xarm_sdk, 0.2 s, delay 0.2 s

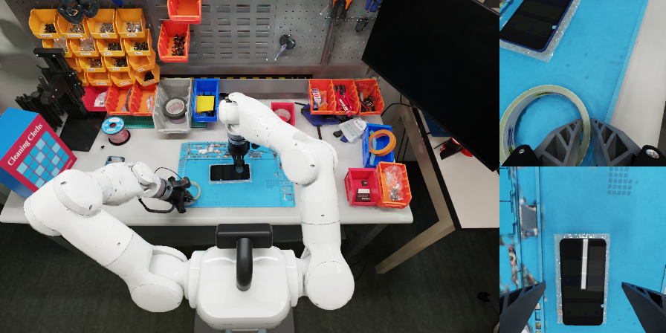R 480 23 92, 0 -1 -100, -100 -4 0, 79. L 351 201 25, 19 -46 -87, -93 -37 0, 7. Camera -166 -3 1087, 53 -2 -85, -1 -100 1
right.set_servo_cartesian([479.8, 23.4, 92.2, 179.8, -0.5, -87.6])
right.set_gripper_position(844)
left.set_servo_cartesian([350.5, 201.0, 25.4, 180.0, -29.9, -68.0])
left.set_gripper_position(76)

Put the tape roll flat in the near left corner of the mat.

right.set_servo_cartesian([479.9, 23.4, 92.4, 179.7, -0.5, -87.6])
right.set_gripper_position(850)
left.set_servo_cartesian([350.5, 199.0, 24.4, 179.9, -30.0, -68.1])
left.set_gripper_position(0)
